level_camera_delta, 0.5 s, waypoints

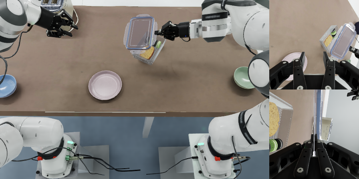R 120 725 690, -93 32 16, -34 -94 -6, 4. L -280 639 619, 59 77 25, 70 -64 31, 45. Camera 911, 1 89 45, 100 -1 0

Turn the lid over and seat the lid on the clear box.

R545574486491540515496 L500500503500500500501
